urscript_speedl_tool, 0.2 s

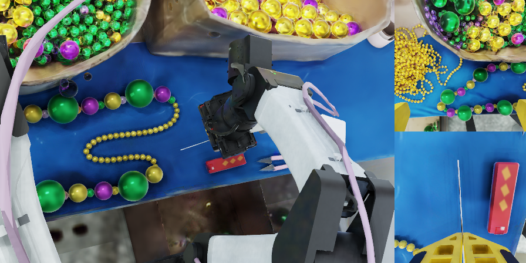R 378 815 308, 17 98 6, 39 -1 -92, 1. L -61 559 239, -12 90 43, 96 -1 29, 94. Camera 865, 36 87 33, 92 -39 0

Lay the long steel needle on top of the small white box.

speedl(in_tool([-0.001, 0.002, 0.001, -0.01, -0.01, 0.01]), a=5) # right
rq_move(255) # right
speedl(in_tool([0.000, 0.000, 0.000, 0.00, 0.00, 0.00]), a=5) # left
rq_move(0) # left
